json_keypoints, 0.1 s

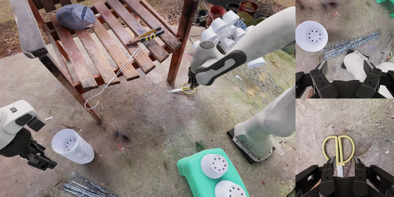R 413 -359 86, -1 1 -100, -95 30 1, 34. L 231 395 442, -24 -10 -97, -88 -41 26, 73. Camera 18 156 969, 42 -22 -88, -45 -89 0
{"right": {"points": [414.3, -360.1, 206.1, 438.9, -367.6, 85.8, 387.0, -351.1, 86.4]}, "left": {"points": [259.1, 407.7, 558.3, 190.2, 376.2, 454.3, 271.6, 414.2, 430.3]}}

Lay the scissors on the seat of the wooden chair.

{"right": {"points": [426.5, -367.1, 201.2, 452.6, -374.5, 81.1, 400.0, -359.3, 81.2]}, "left": {"points": [259.1, 407.8, 558.3, 190.1, 376.2, 454.3, 271.7, 414.3, 430.3]}}
